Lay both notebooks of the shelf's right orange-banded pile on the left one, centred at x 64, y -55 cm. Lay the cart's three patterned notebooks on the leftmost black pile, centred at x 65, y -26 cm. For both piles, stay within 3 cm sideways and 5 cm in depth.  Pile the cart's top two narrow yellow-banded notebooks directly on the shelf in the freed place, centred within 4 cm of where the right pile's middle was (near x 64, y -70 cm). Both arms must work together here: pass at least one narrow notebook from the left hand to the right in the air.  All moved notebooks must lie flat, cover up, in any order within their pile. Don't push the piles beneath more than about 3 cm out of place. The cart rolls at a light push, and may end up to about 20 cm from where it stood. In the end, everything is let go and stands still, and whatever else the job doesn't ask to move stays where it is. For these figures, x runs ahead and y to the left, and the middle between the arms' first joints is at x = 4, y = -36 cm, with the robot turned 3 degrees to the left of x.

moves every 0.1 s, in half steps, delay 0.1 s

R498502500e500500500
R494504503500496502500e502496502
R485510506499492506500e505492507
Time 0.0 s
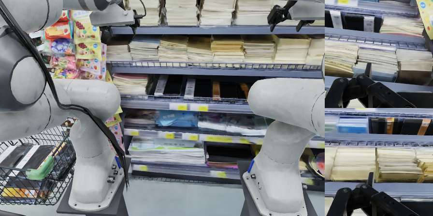C537 R606576462502586551400498507087e580537312 L456577472505586551400504503088e428537322

R477516511499488512500e507486513
R466522518498482516500e510480517
R459528523500478520500e513472524
R455530527501474524500e519468530
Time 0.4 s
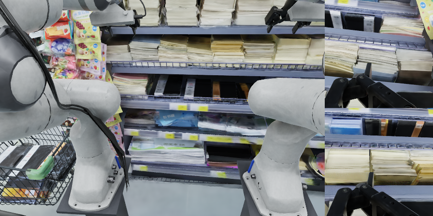C537 R603579463495586550400493502087e580536314 L456577472505586551400504503088e428537322

R450532532503472527500e522464535
R447532536506470531500e524460539
R445534540508470531500e525458545
R447534542510470533500e526456551
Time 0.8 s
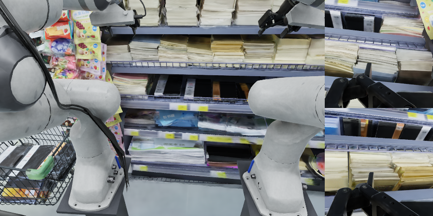C537 R595583466477584549403480489087e583531318 L456577472505586551400504503088e428537322

R450534544514472534500e528454556
R454534549516476534500e529452562
R462534552518480534500e528454566
R468536553520484535500e530454570
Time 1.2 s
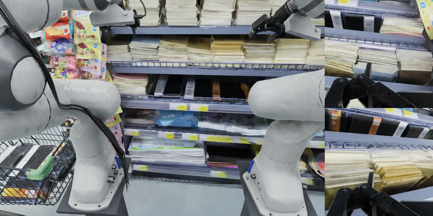C537 R586588472456576549410464475087e586525325 L456577472505586551400504503088e428537322

R478540554522490533500e529456574
R487544557525496529500e527458578
R497550556525502525500e525460581
R506556555524506521500e524462583
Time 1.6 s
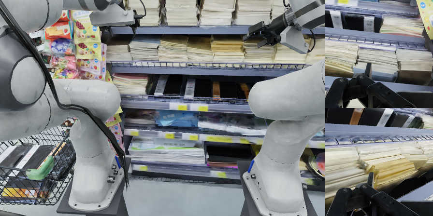C537 R582593478442563552418453467087e589520334 L456577472505586551400504503088e428537322

R516562552522512517500e522466585
R526568549521516513500e522468587
R537576545519522506500e520472589
R544584537518524502500e518476589
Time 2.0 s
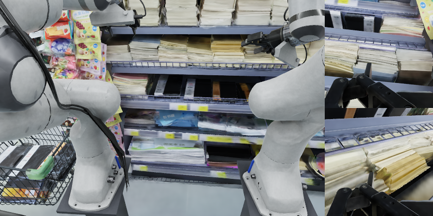C537 R583602486439549563422447466087e592514347 L456577472505586551400504503088e428537322

R551592530514528498500e514480588
R556598523511530493500e512484588
R559602513505530489500e510486588
R562606505502530484500e508490586
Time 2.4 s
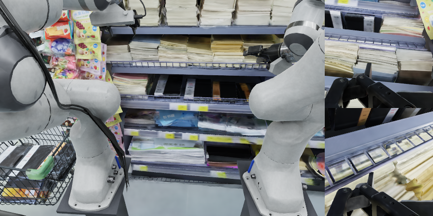C537 R589614491449542575418449473087e594511358 L456577472505586551400504503088e428537322

R566630486492530479500e507492591
R570652468485532476500e504494599
R500500500500500500500
R500500500
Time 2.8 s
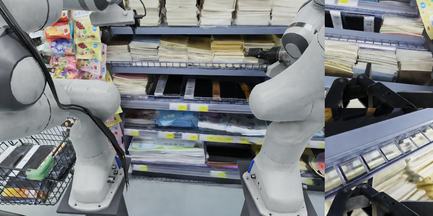C537 R592615494454539580416451476087e594511362 L456577472505586551400504503088e428537322

hold
hold
hold
hold
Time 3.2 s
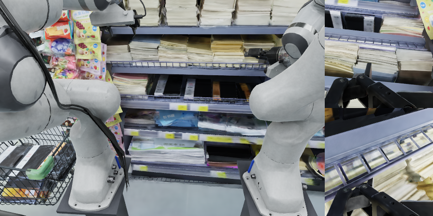C537 R592615494455539580416452476087e595511362 L456577472505586551400504503088e428537322

hold
hold
hold
hold
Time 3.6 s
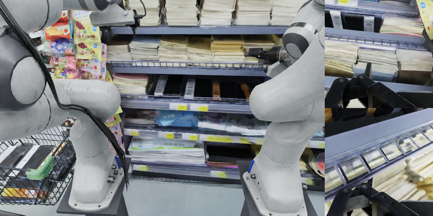C537 R592615494454539580416451475087e595511362 L456577472505586551400504503088e428537322

hold
R498490482498502500500
R496480463
R494484433492502499493
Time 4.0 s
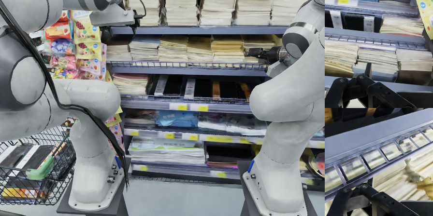C537 R592615494454539580416451476087e595511362 L456577472505586551400504503088e428537322

R491488408488500501493
R488494418490500501495
R494524419493498495493
R503548426495498489492
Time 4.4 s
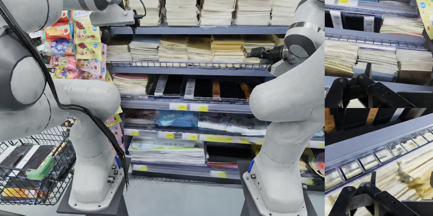C537 R592614485454545576416450479079e596514350 L456577472505586551400504503088e428537322

R509548443495498487494
R517560460500496484492
R523570473505494478492
R531582479507494477495
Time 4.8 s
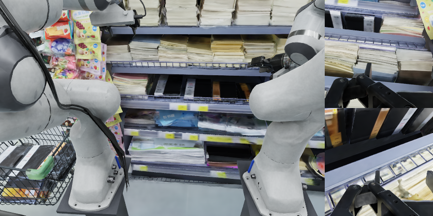C537 R592621478455550574414453479067e596515347 L456577472505586551400504503088e428537322

R542592487505498476495
R547598495505504478495
R546588501504506480495
R559584515502514480500
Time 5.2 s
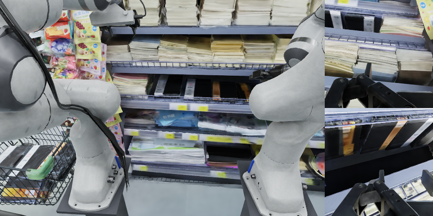C537 R595634474459554573410462477059e596512356 L456577472505586551400504503088e428537322

R567574526500520482500
R569566532500524484500
R555548529501518488500
R549542528503516488500
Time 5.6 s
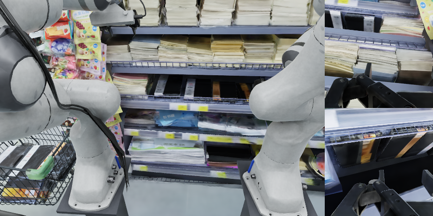C537 R601644474469559575406468486060e595510369 L456577472505586551400504503088e428537322

R545534528503516490500
R543530525503516490500
R540528523503516490500
R536524522503512490500
